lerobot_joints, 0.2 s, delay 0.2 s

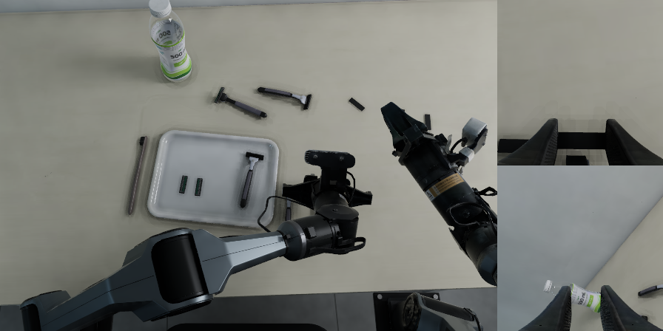R joints -18 72 -16 -53 -58 98, 317 -249 237, 91 41 -8, 10 -39 -91, 23. L joints -72 138 -106 41 54 -89, 269 -162 44, 62 -7 -78, -12 -99 0, 37. Camera -6 -13 863, 36 0 -93, -2 -100 -1
{"right_j1.pos": -18.1, "right_j2.pos": 72.5, "right_j3.pos": -15.6, "right_j4.pos": -53.5, "right_j5.pos": -58.2, "right_j6.pos": 97.5, "right_grip.pos": 23, "left_j1.pos": -72.4, "left_j2.pos": 138.2, "left_j3.pos": -105.6, "left_j4.pos": 41.5, "left_j5.pos": 53.6, "left_j6.pos": -89.5, "left_grip.pos": 37}

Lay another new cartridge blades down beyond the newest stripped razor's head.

{"right_j1.pos": -18.1, "right_j2.pos": 72.5, "right_j3.pos": -15.6, "right_j4.pos": -53.5, "right_j5.pos": -58.0, "right_j6.pos": 97.6, "right_grip.pos": 24, "left_j1.pos": -72.2, "left_j2.pos": 141.3, "left_j3.pos": -105.4, "left_j4.pos": 42.6, "left_j5.pos": 51.7, "left_j6.pos": -92.8, "left_grip.pos": 0}
